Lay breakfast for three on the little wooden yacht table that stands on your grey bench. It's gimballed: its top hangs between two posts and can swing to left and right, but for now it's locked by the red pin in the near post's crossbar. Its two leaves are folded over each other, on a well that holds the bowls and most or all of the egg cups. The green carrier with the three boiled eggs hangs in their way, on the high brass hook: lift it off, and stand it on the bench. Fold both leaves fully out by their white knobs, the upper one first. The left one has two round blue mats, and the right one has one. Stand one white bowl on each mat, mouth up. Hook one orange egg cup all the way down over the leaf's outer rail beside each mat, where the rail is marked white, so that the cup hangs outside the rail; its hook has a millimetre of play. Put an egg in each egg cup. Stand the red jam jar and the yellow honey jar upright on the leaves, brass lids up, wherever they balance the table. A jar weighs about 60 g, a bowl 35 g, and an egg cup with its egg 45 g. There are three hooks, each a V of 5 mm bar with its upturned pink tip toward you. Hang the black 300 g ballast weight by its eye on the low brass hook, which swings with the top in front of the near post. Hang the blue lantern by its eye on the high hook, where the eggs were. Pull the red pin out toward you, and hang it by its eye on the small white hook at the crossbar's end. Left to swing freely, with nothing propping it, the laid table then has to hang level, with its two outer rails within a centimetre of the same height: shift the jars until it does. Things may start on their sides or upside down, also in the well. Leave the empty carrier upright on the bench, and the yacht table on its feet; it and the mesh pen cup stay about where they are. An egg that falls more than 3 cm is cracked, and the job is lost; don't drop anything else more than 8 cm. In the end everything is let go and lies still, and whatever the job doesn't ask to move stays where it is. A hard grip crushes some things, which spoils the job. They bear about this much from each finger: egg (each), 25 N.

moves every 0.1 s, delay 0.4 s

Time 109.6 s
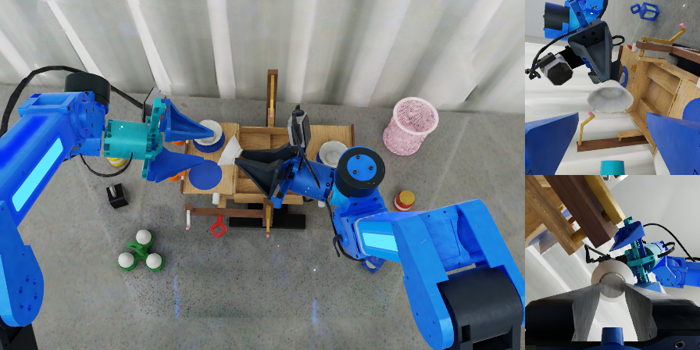C565 R493651329406500533473445421028 L481650331594532508469594483070

R500498500506499500490
R501497500504500500490
R501498499503500500490
R501498499
R501497499
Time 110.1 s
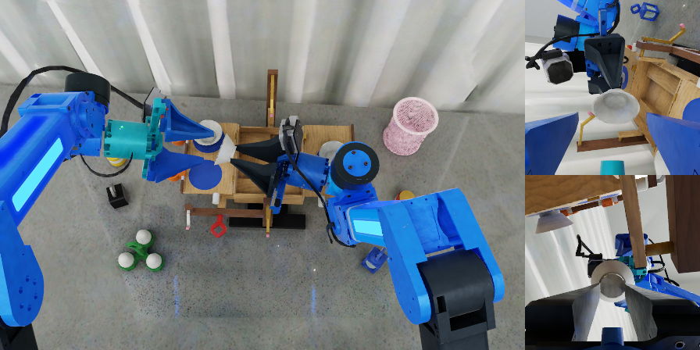C565 R491653331403494522479479404028 L481650331594532508469594483070

R501497500
R501498500
hold
hold
hold
